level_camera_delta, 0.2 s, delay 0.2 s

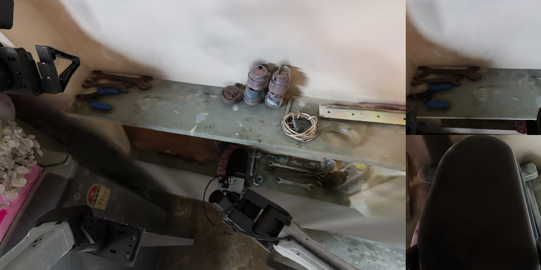R 33 936 248, 15 49 86, 98 5 -20, 85. L -302 247 289, 17 56 81, 98 1 -21, 98. Camera 1013, -10 89 45, 99 11 0

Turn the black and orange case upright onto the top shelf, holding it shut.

R491499481497498499497 L500500500
